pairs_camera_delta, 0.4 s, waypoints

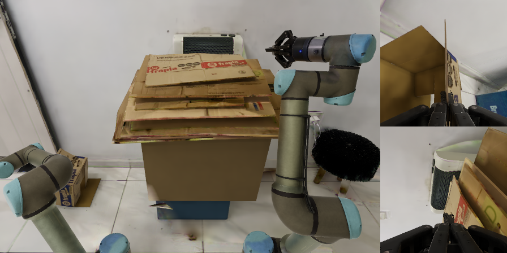R 294 -282 891, -55 -24 80, 14 92 37, 1. L -776 227 1369, 60 17 78, 70 -58 -41, 4. Camera 1213, 1 -83 -56

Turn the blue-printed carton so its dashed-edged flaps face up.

R: position x=+0 y=+0 z=+0 grip=-1 | L: position x=+90 y=-5 z=-6 rotation rx=-0.1 ry=-7.2 rz=+10.2 grip=-4
